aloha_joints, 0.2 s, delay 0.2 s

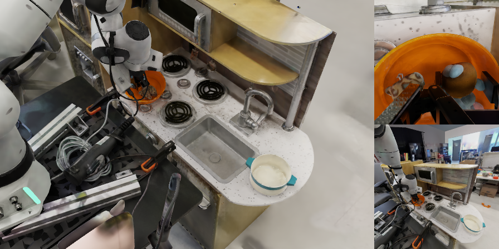R joints 13 63 19 -106 52 181 -32, 512 307 122, 9 35 -93, 0 94 35, 52. Camera 7 -624 1136, 40 49 -77, 78 -63 0
[0.230, 1.104, 0.333, -1.845, 0.899, 3.152, -0.560, 0.59]

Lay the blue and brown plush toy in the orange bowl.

[0.215, 1.119, 0.351, -1.837, 0.891, 3.172, -0.560, 0.69]
